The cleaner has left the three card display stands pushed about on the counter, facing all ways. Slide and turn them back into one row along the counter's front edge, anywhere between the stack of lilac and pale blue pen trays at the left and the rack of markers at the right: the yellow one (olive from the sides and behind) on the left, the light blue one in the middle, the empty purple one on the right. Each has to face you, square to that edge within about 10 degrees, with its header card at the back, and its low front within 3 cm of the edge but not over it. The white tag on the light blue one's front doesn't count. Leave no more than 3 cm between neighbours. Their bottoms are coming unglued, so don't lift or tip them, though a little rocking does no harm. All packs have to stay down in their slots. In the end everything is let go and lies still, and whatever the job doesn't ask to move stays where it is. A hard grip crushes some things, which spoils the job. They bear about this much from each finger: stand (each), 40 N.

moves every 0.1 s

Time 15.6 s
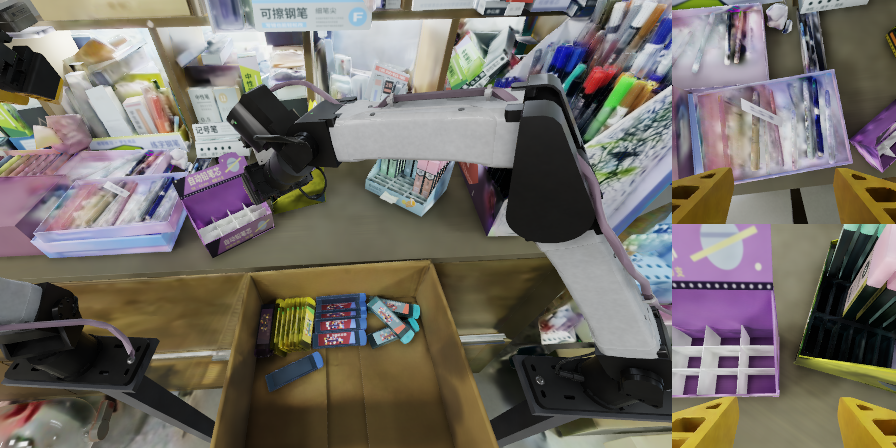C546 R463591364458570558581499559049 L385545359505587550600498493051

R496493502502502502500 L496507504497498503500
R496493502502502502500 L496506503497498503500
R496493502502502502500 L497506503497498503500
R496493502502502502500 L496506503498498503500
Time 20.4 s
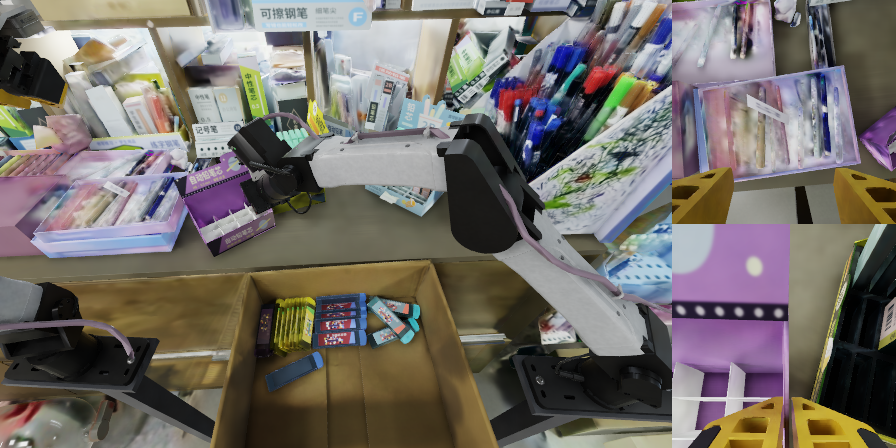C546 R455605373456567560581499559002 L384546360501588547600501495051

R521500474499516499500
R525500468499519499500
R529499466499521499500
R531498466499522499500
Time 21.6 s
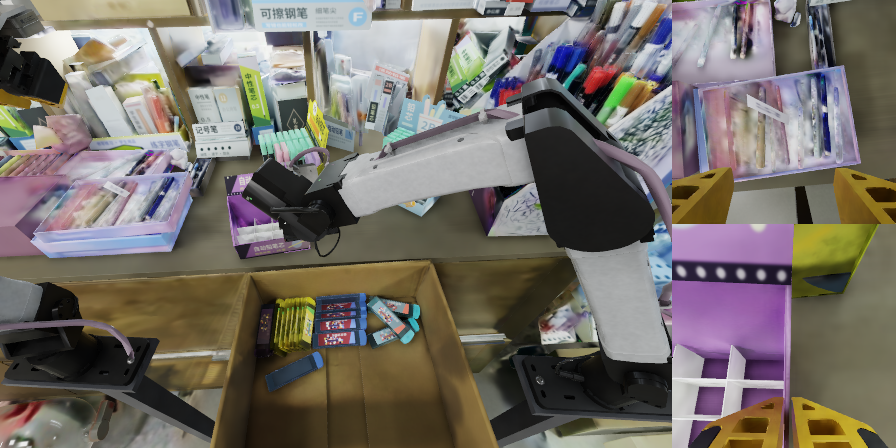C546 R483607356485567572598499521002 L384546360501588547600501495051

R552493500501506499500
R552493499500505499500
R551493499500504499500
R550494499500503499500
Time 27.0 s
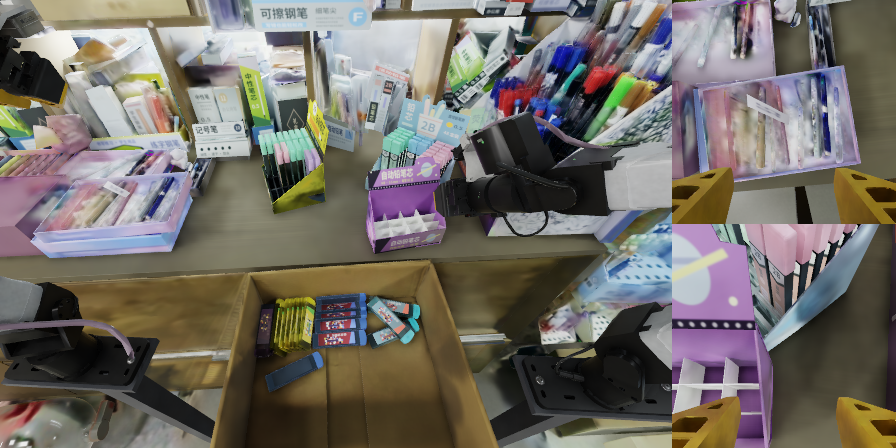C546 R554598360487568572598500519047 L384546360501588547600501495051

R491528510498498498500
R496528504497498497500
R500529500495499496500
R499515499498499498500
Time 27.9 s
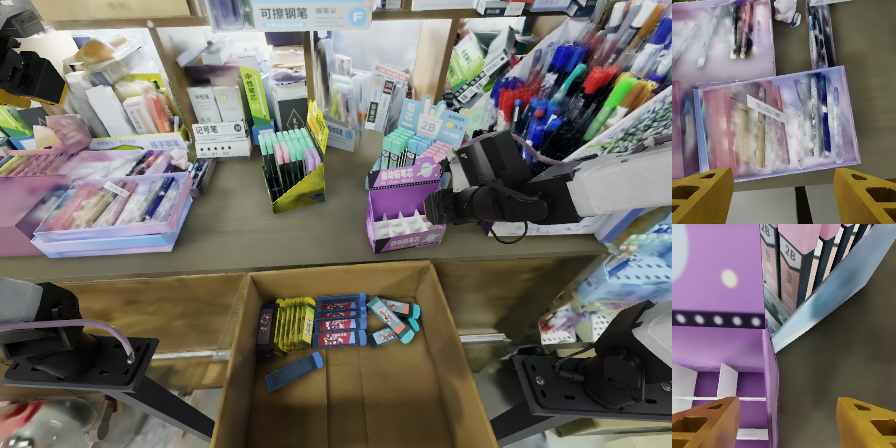C546 R552605362486568572598499520047 L384546360501588547600501495051

R499500500500499500460
R499500500500500500460
R500500500500500500480
hold
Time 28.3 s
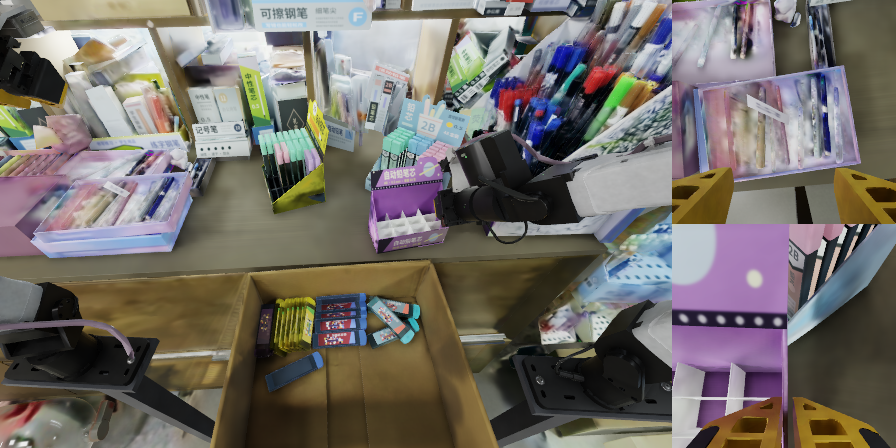C546 R552605362485568572598499521004 L384546360501588547600501495051

hold
hold
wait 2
R505499500502503501500
R510499500503506502500
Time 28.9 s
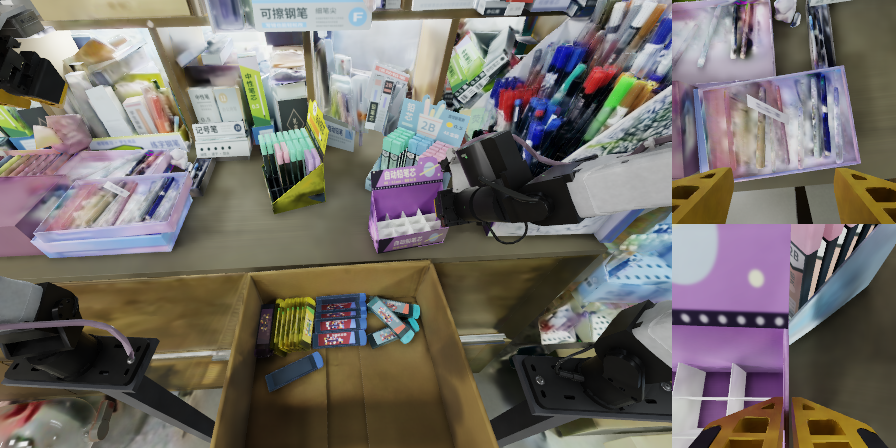C546 R552605362485568572598499521002 L384546360501588547600501495051

R521500494502509501500
R531500490501513500500
R532500489501513500500
R528500490501512500500
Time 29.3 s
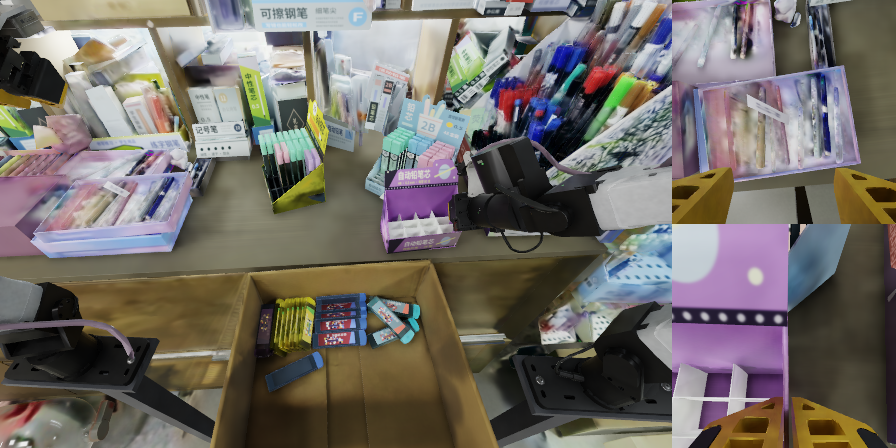C546 R558605359490567574599500514002 L384546360501588547600501495051

R517502494499507499500
R509504497498504498500
R505504499498502499500
R505504500498502499500
R505504500
R504504499
R504504499498502499500
R504504499
R504504500
R504504500
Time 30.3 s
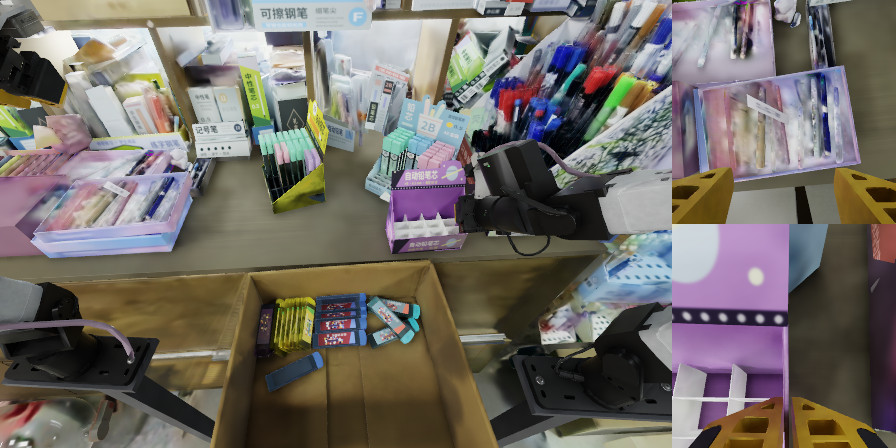C546 R561605358493567574600500510002 L384546360501588547600501495051

R500500501499501499540
R497497502500500500540
R491490503502499502526
R487484503502498503508
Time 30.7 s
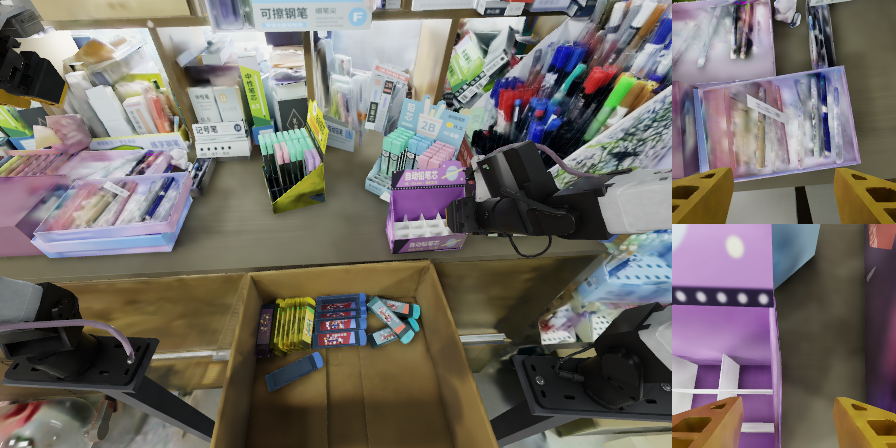C546 R563607356495570572600498509046 L384546360501588547600501495051

R490475498502499502500
R492464496503500502500
R491447492505499502500
R491434492507499502500
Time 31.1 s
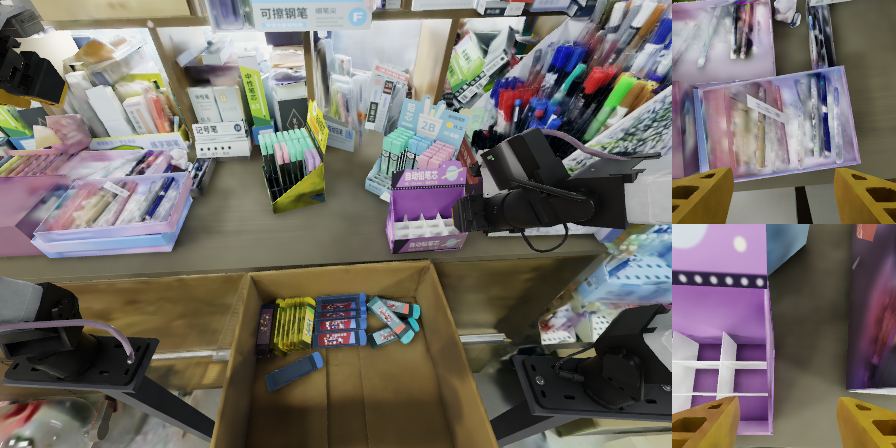C546 R564600351498574568599495509048 L384546360501588547600501495051

R470428503513494502500
R450428514517490502500
R434441520515488502500
R429455523512489501500
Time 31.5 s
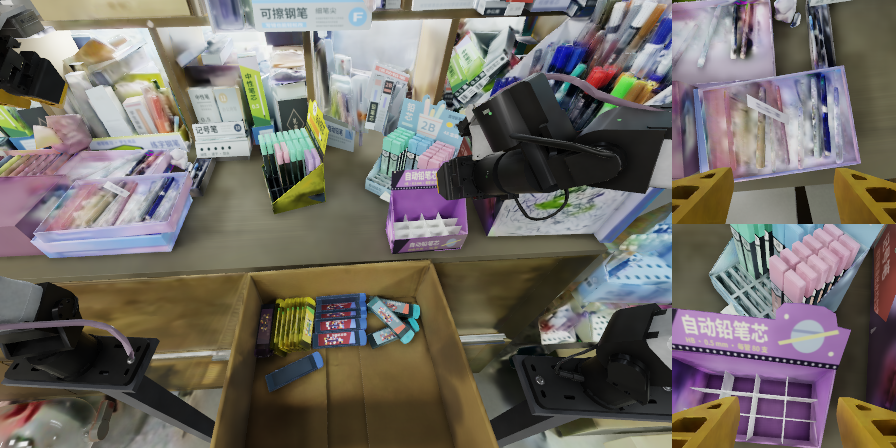C546 R549581355489564576598496518048 L384546360501588547600501495051

R425468525510490504500
R422472526510491507500
R422478526508493510500
R421483526506494512500
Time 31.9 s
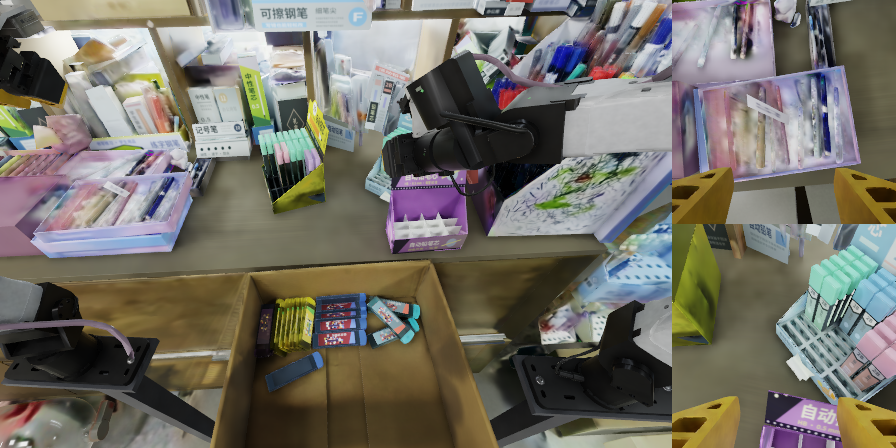C546 R525575365478557579596500527048 L384546360501588547600501495051

R422489527504496515500
R422492527504496517500
R427496524503496518500
R431498520502496518500
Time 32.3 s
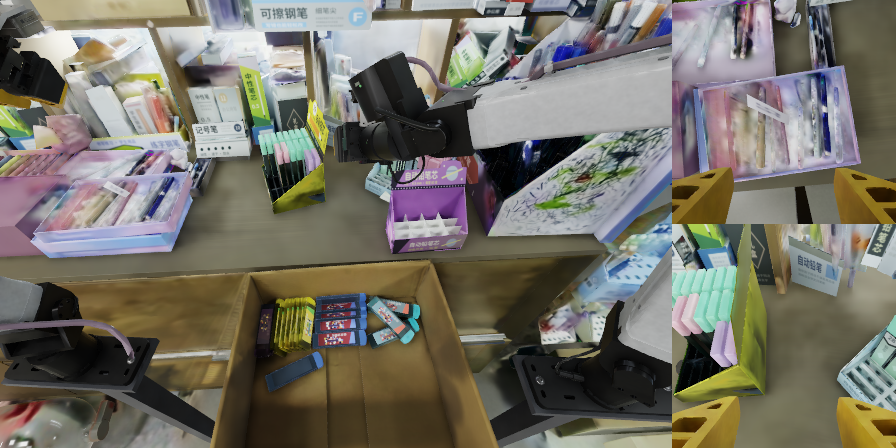C546 R504576376470550581595512528048 L384546360501588547600501495051

R443498513501496515500
R452497508501496513500
R474494504501498509500
R492492503501500506500
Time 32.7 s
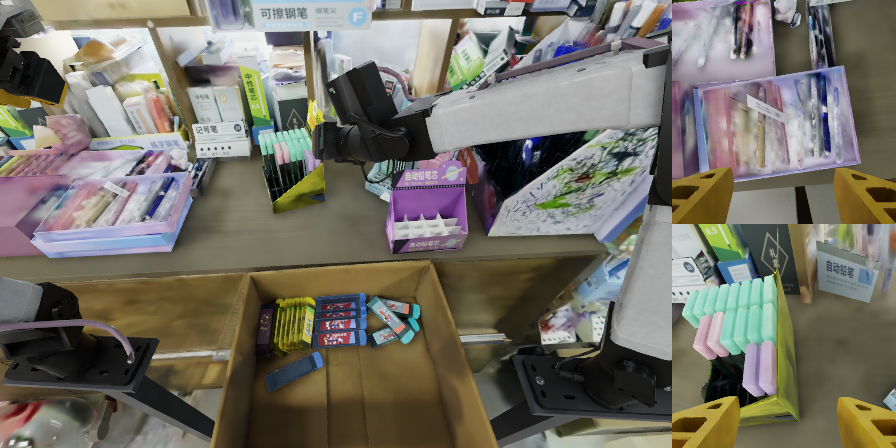C546 R495578381467548581594519527048 L384546360501588547600501495051

R495491501501500504500
R493491499501499504500
R492491498501499504500
R492491498501499503500
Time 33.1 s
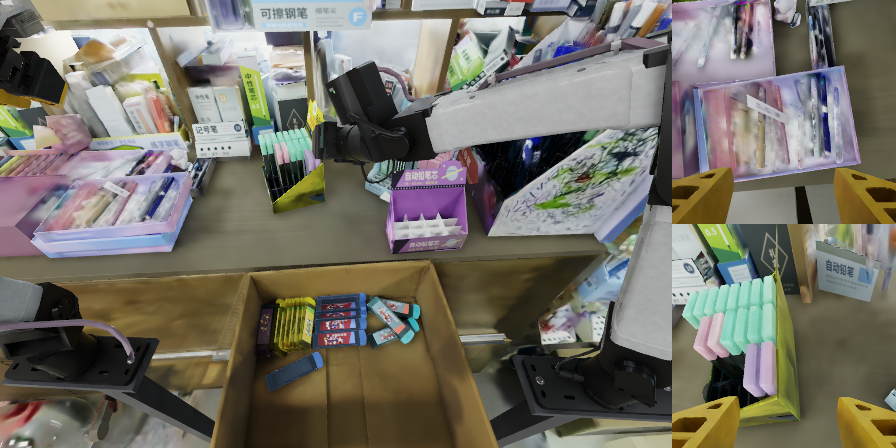C546 R495579381467548581594520527048 L384546360501588547600501495051

R493490499502499503500
R492490499502499503500
R493491499502499503500
R494491500502499503500
R496493500
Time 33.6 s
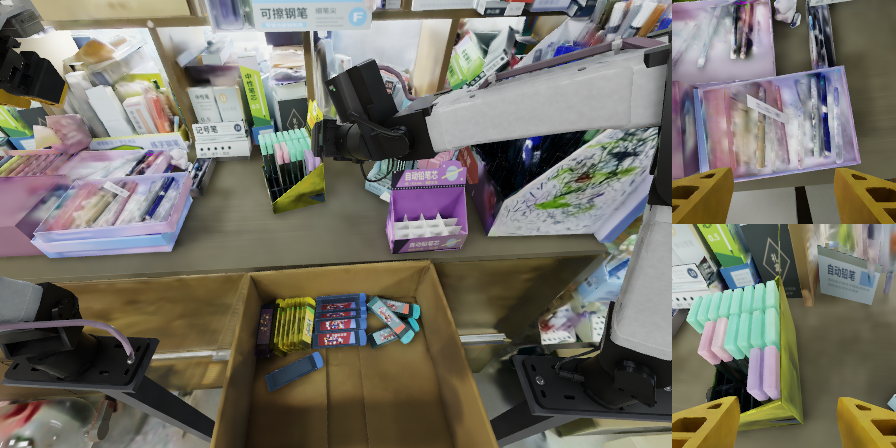C546 R495577381466547582594522527048 L384546360501588547600501495051

R497495499
R497497499
R498498499
R498498499
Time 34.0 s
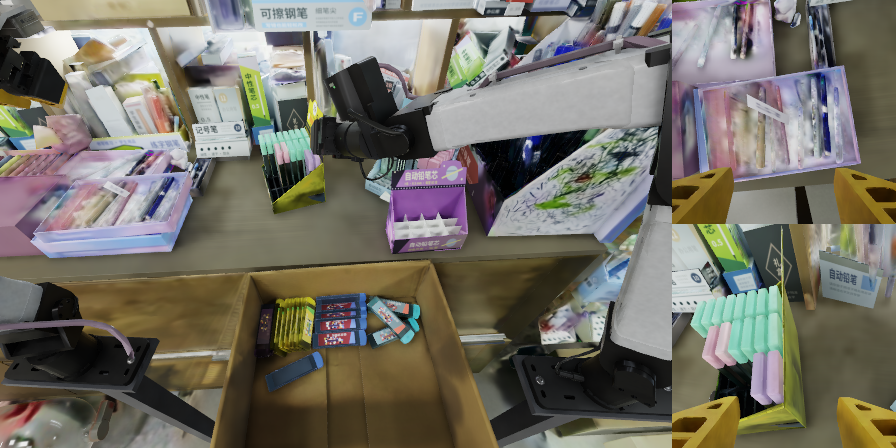C546 R494576381466546582594522527048 L384546360501588547600501495051

R498500498
R498500498
R499500498
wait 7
R503501507
R506502513500501499500
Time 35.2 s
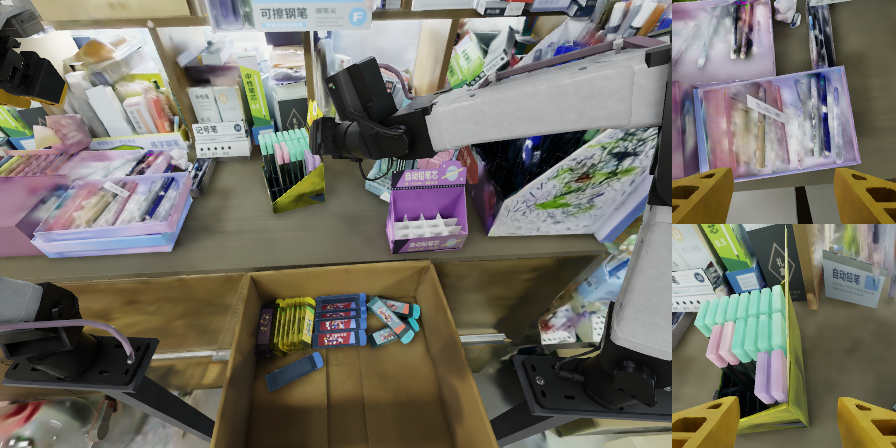C546 R494576381464546582593523528048 L384546360501588547600501495051

R502508523
R497513531501501498500
R494522537500502496500
R494531537499501495500
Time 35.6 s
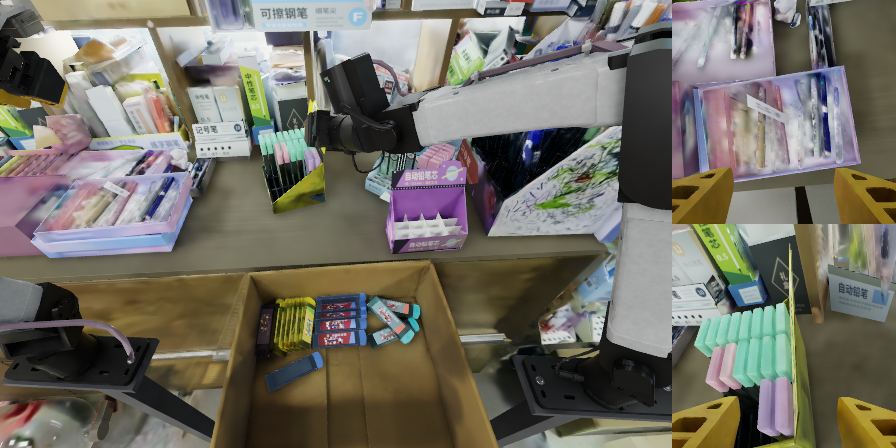C546 R491577388464543583593524528048 L384546360501588547600501495051

R496529532499501495500
R499524528499501496500
R496516517499500498500
R493512507
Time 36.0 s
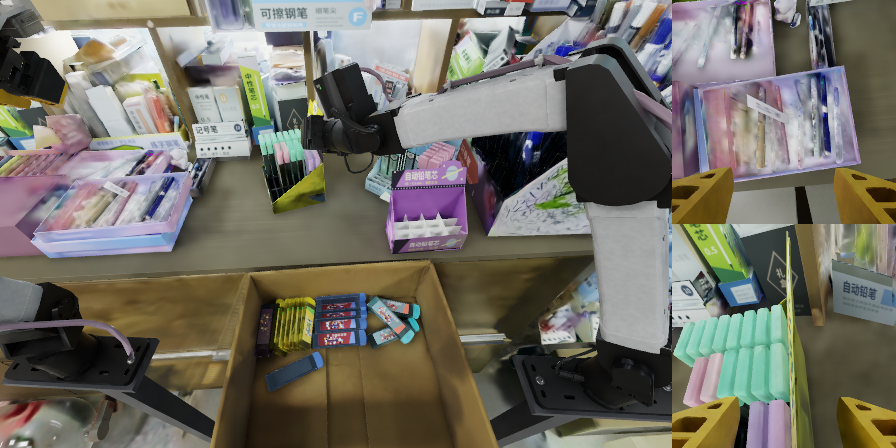C546 R488581394465544582593523527048 L384546360501588547600501495051

R495511504
R499512505
R500514504498500497500
R501515504498500497500
R501515504498500497500
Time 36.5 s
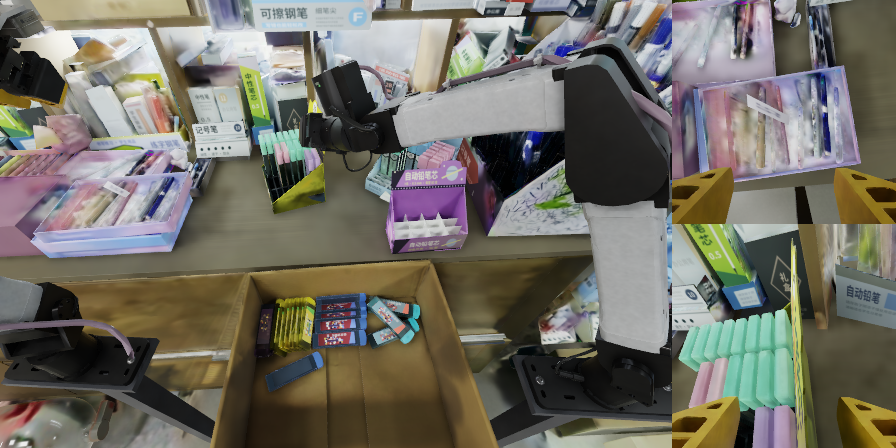C546 R487580394464544582593524528048 L384546360501588547600501495051

R501515504498500497500
R501513504498500497500
R502508503
R502502502
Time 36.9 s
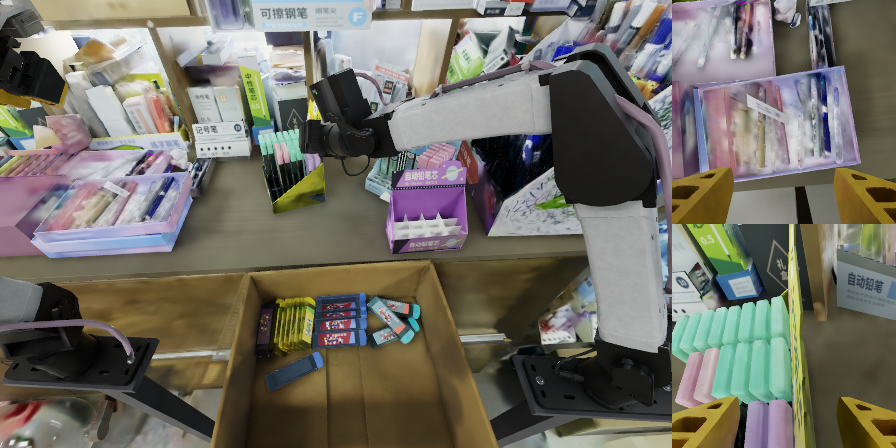C546 R487584395465546581593523528048 L384546360501588547600501495051

R501499501
hold
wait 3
R501500500500501500460
R501500500500501500460
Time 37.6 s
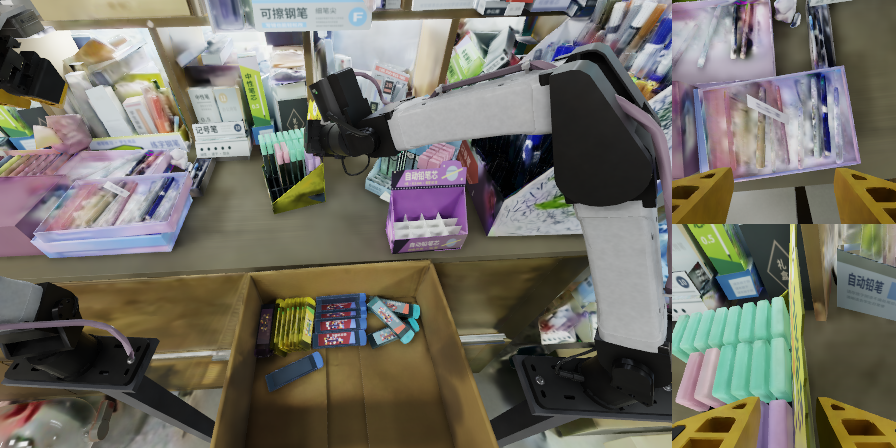C546 R487584395465546581593522528017 L384546360501588547600501495051

R501499501501501501480
R500499501
hold
hold
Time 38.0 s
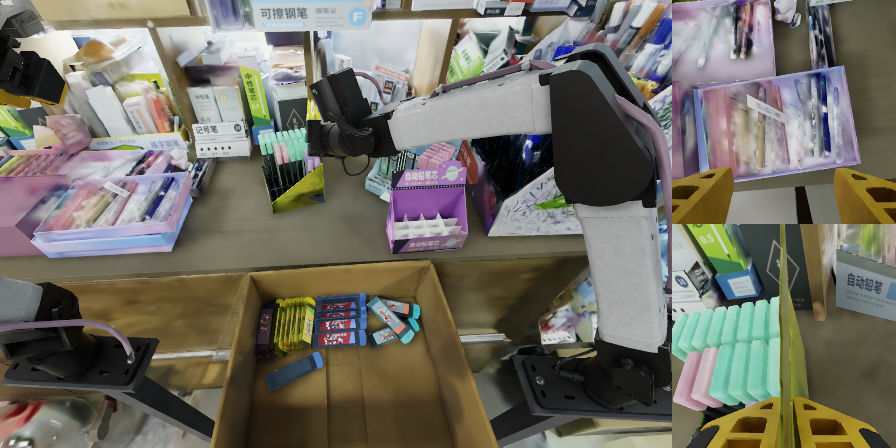C546 R487584395465546581594522528004 L384546360501588547600501495051

hold
hold
R501498499500499500500
R500496496500497500500
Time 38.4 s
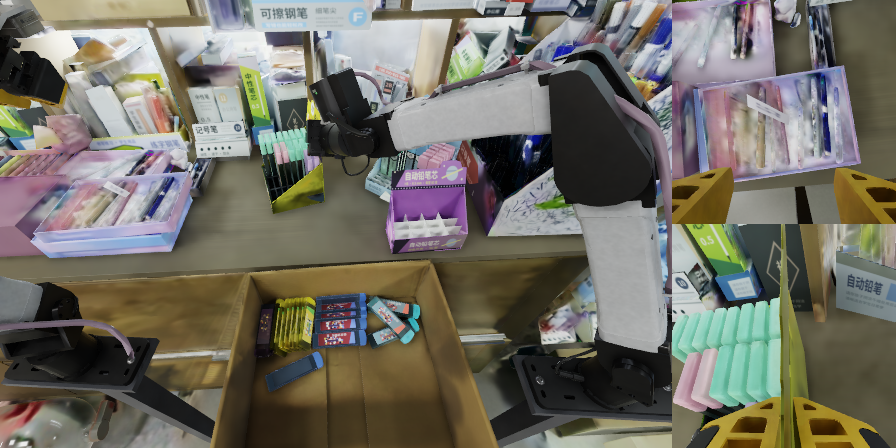C546 R487584395465546582594522528004 L384546360501588547600501495051

R499496495500492500500
R498496493500487500500
R495496495499480500500
R491496496499475500500
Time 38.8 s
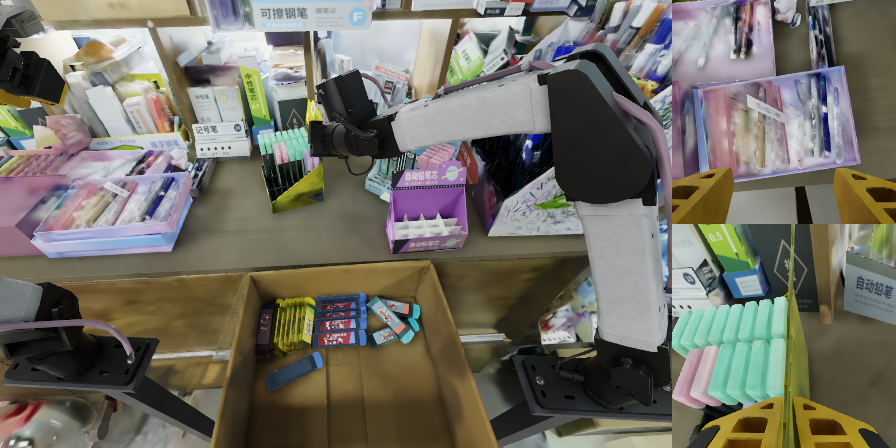C546 R487585396460545580592522533003 L384546360501588547600501495051

R487497496498471500500
R484499493498468499500
R480499489498467499500
R478499487499466499500
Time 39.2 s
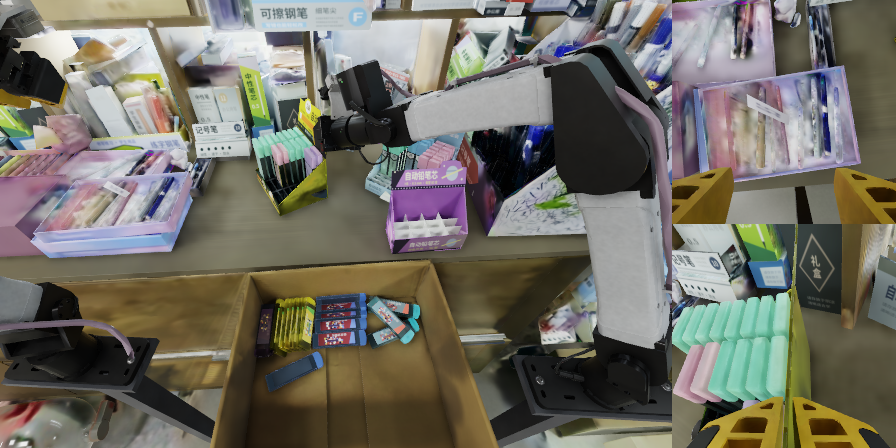C546 R487585399443547567581523554003 L384546360501588547600501495051

R476500485499466500500
R473500482499465500500
R471500477499464501500
R470500473499463502500
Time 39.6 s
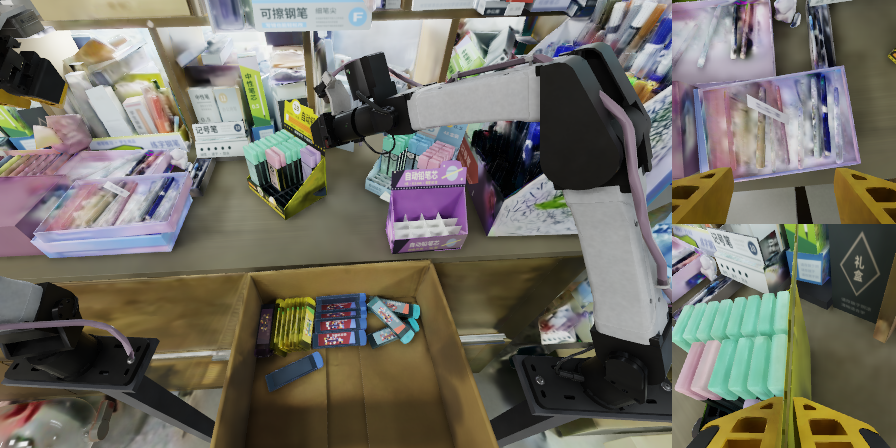C546 R484585400430548554569522569004 L384546360501588547600501495051

R466500465498462502500
R464500459498462502500
R462499451498462503500
R461499445498461503500
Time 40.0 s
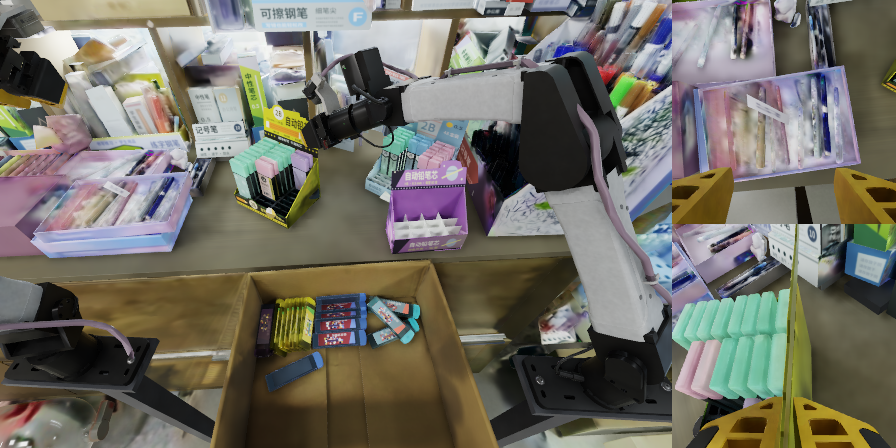C546 R477585396418549531546523586004 L384546360501588547600501495051

R463498442498462503500
R465498440498463504500
R468498438498466504500
R471497439498468504500
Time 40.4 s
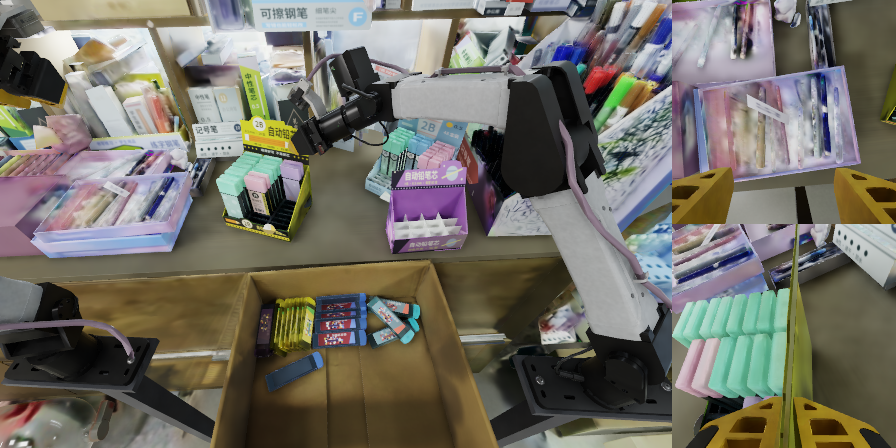C546 R472585388414549512526523594004 L384546360501588547600501495051

R475497443498472504500
R478497449497474505500
R483499456496479504500
R486502461496482503500
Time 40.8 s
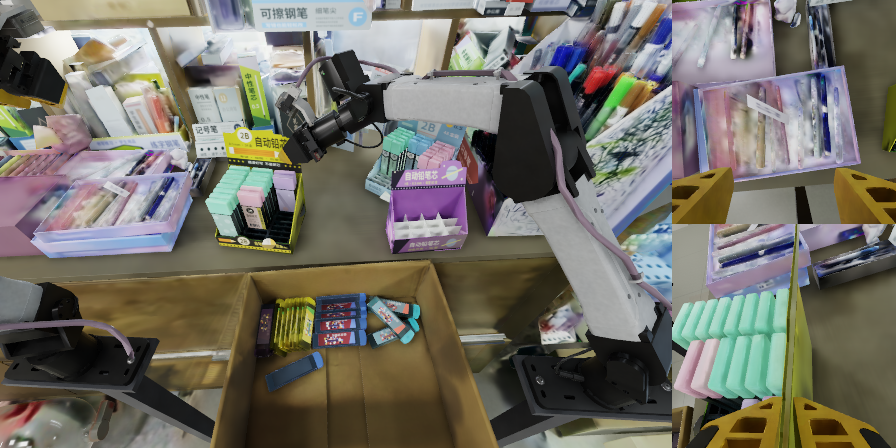C546 R467585379413549497509523597004 L384546360501588547600501495051

R491499473497487503500
R495496483498490504500
R495496484497491504500
R495496484497491504500
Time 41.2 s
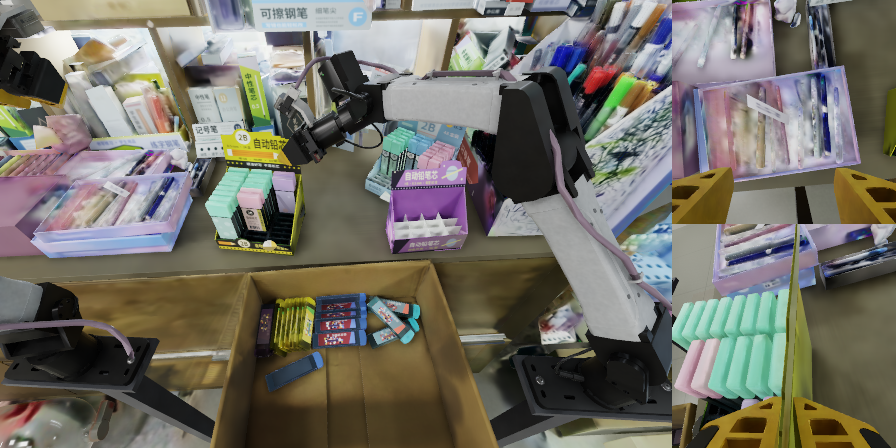C546 R467585378413548495507522597004 L384546360501588547600501495051

R495496484497491504500
R495496484497491504500
R495496484497492504500
R495496484497492503500
